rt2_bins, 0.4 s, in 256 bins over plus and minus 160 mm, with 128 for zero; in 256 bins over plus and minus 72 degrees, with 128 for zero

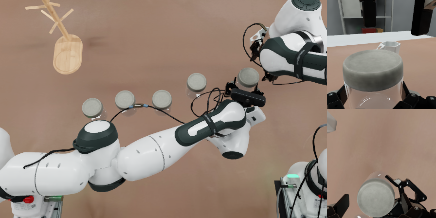R 384 -335 195, -1 0 -100, -94 -34 1, 89. L 384 -314 105, 91 -32 -25, -33 -94 0, 84. Camera -91 17 1042, 36 1 -93, -1 -100 -1

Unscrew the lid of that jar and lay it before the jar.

0 127 128 128 128 128 128 0 128 128 128 128 128 128 129
